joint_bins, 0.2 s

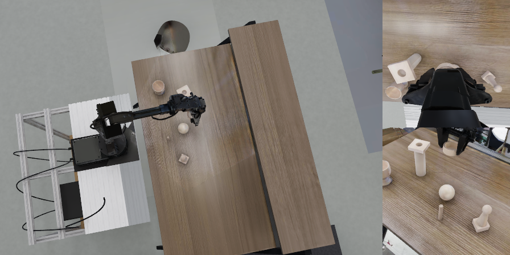R joints 5 5 10 3 76 0, 305 27 131, -2 1 -100, 3 -100 -1, 39. Camera 249 -237 1323, 3 18 -98, 98 -22 -1

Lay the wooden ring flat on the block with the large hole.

146 127 125 128 133 146 0
